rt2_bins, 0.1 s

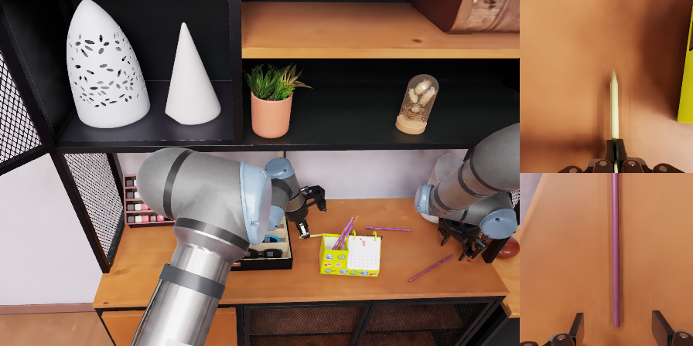R 568 -641 40, 0 0 -100, 89 46 0, 63. L 655 -197 28, 4 -34 -94, -99 -14 1, 6. Camera -111 2 947, 76 -4 -65, -4 -100 2

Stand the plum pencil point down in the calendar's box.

0 128 128 128 128 129 128 75 125 128 132 128 128 128 255
